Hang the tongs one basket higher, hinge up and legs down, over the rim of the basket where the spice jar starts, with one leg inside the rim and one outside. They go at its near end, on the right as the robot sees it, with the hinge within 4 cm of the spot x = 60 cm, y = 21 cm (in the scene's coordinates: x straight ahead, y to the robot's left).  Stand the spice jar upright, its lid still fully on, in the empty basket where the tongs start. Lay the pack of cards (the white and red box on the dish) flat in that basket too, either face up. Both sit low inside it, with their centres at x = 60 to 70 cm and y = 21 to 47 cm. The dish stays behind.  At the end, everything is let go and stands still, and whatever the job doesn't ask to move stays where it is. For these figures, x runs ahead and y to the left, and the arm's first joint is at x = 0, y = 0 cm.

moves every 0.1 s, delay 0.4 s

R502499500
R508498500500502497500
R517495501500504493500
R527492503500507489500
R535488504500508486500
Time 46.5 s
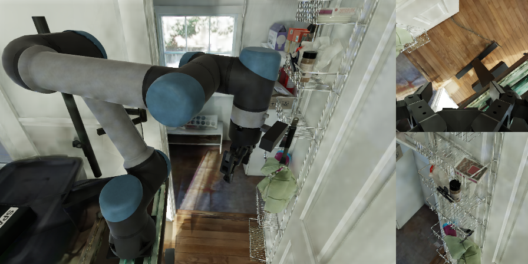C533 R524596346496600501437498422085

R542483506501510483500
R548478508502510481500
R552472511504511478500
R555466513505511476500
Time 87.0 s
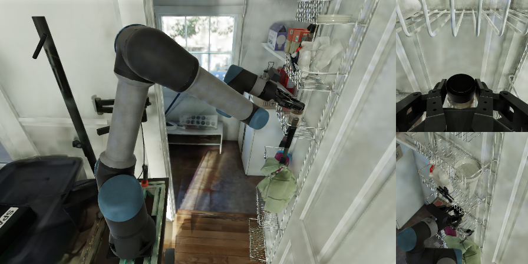C533 R599583425591537483481500402041

hold
hold
hold
hold
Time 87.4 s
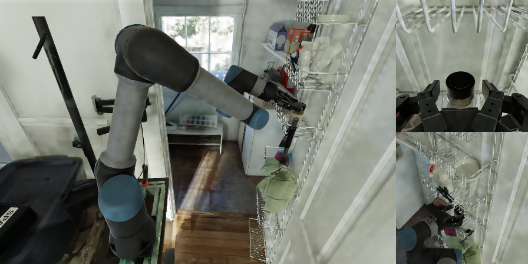C533 R599584425591538483481499402063

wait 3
R495495501
R491492502
R487489502
R487489502
R486488502
R486489503
R485489502
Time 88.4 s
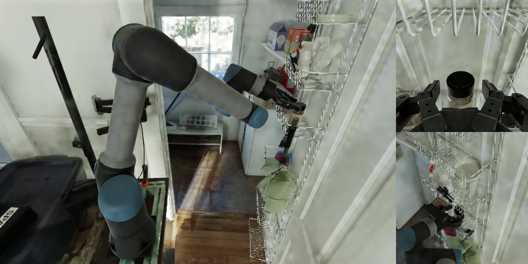C533 R597582426591538483481500402063

R485489502
R485489502
R486489503
R490493502
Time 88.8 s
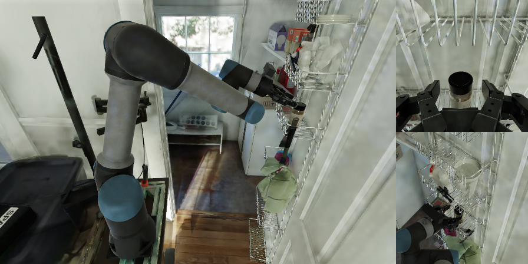C533 R593578426591538483481500402063

R494496501
R498499500
R498499500
R498499500
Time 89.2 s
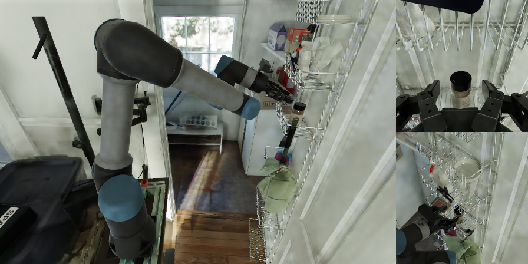C533 R589575427591538483481500402063

hold
hold
hold
hold
R500501499501500499500
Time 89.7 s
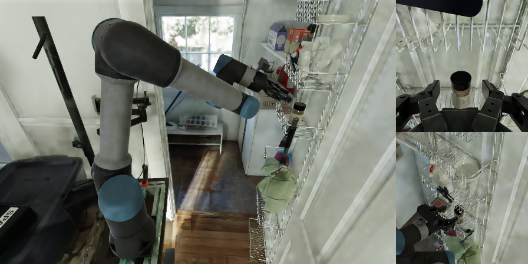C533 R588575427591538483481500402063

R500502498502501497500
R501504496503501495500
R502506494504502493500
R501509491505503491500
R499511488507504489500
R497513485508504488500
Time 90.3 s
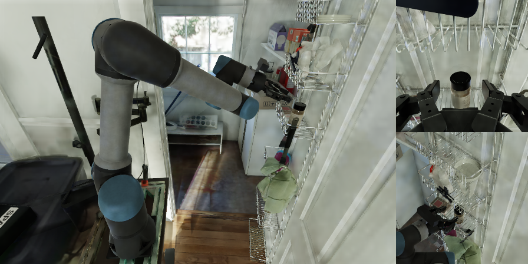C533 R588575427592535483481502402063

R495513482509504487500
R492514479509505487500
R488514477509505486500
R485515475509505486500
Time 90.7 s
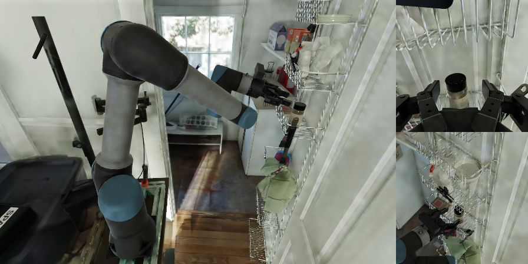C533 R587577423595524481478513403063

R483514475509504486500
R483514474509504488500
R482513476508504489500
R483512478507504490500
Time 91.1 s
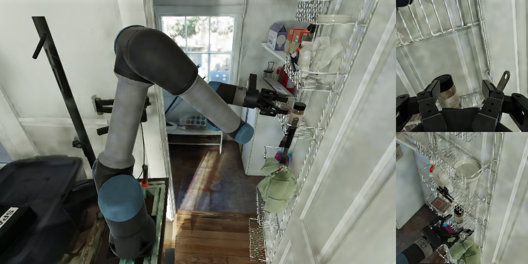C533 R583581415597508478476528407063

R485511481506503491500
R489509486505502494500
R493507491503502497500
R498505496
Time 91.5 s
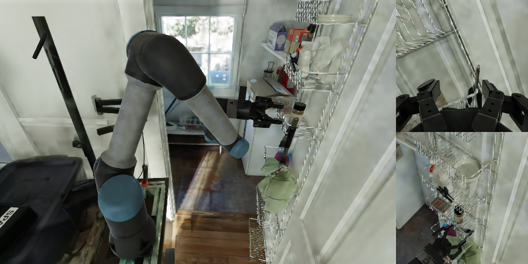C533 R576584407596496474478542412063

R500504498
R502503500
R501502500
R502502500
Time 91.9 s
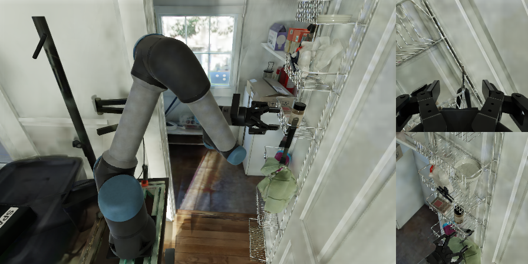C533 R572586403595492471478547415063

R501502500
hold
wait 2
R506500499500499500471
R511499497500499500471
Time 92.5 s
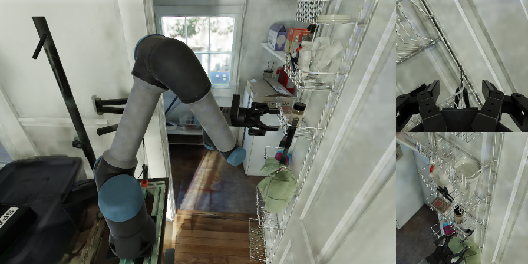C533 R572586403595492471478547415063

R515498495500499501471
R514498495500500501487
R514498495
R514497496
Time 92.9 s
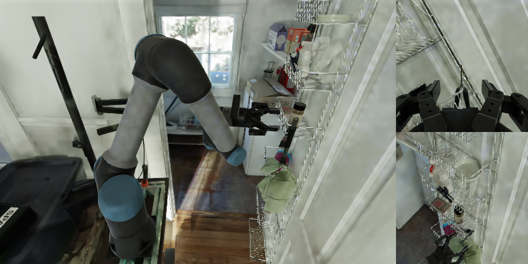C533 R574586402596492472479547414047

R515498496
R515498496
R513499496
R511499497
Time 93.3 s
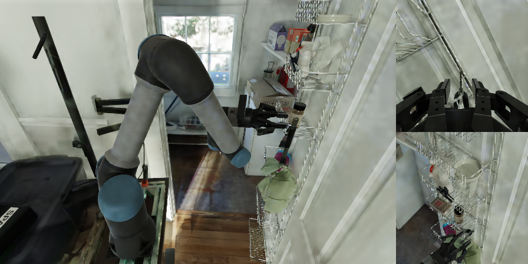C533 R579586401596493472478547414034

R508500498
R507500499
R505500499
R504500499
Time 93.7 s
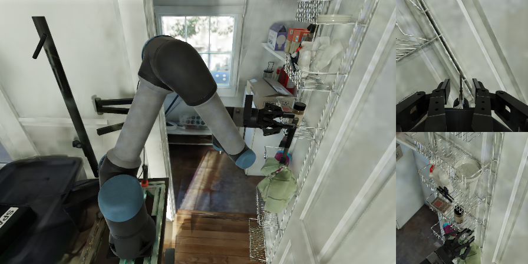C533 R583585399596493472478547414034

R502500499501500500466
R501500500501500500466
R500499500500500500467
R500499500500500500482
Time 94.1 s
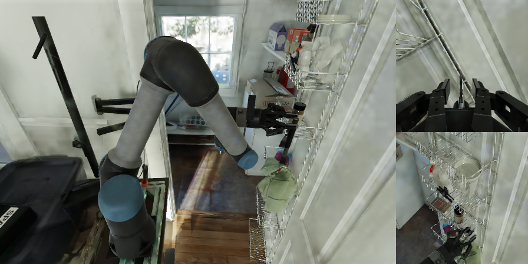C533 R585585399596493472478547414034

hold
R500499500501500500495
R500499500500500500495
hold
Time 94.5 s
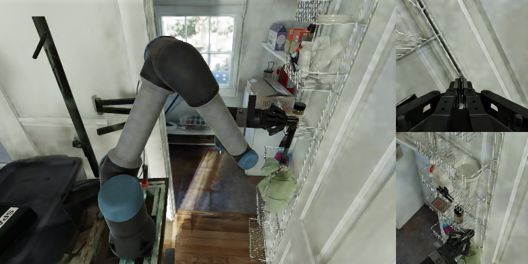C533 R585586399596493472478547414005

hold
hold
hold
R500498499
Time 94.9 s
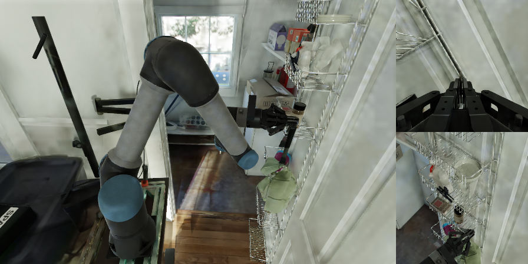C533 R585586399596493472478547415005

R500497498
R500495496
R499495494
R499493494499500500495
R500493495498500500495
R500493495
